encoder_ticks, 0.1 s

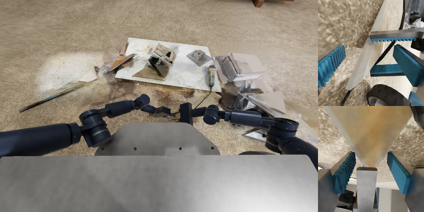R joints 135 -66 -5 79 73 -22 -41, 430 -120 103, 12 67 -73, -99 5 -11, 41. L joints -119 -118 140 -18 -75 33 9, 436 -106 98, -3 -78 -63, -14 -62 77, 62. Torso joints 13. Base. Camera 153 -2 876, 44 -1 -90, -1 -100 1
3580,1301,1994,2953,2879,1797,1584,41,694,702,3644,1847,1190,2427,2151,62,13,0,0,2048

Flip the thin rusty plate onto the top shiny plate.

3580,1304,1996,2959,2872,1794,1592,0,693,694,3621,1856,1209,2430,2151,61,11,0,0,2048
